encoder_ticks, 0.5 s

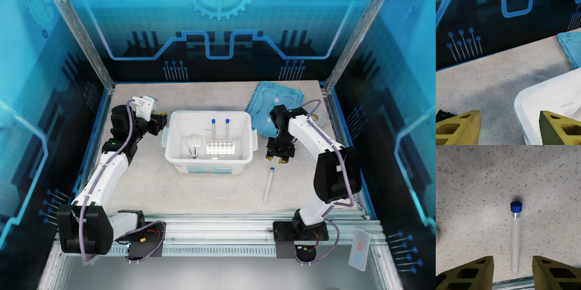R joints 14 96 72 -72 -5 32, 257 -225 103, -13 6 -99, -30 -95 -2, 27. L joints -3 68 47 -2 21 8, 380 225 251, 85 -39 -36, -42 -91 0, 43. Camera -165 2 959, 50 0 -87, 0 -100 0
2210,3140,2869,1225,1994,2413,27,2015,2818,2586,2025,2284,2138,43

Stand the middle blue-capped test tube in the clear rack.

2202,3172,2829,1254,1967,2408,26,2015,2818,2586,2025,2284,2138,43
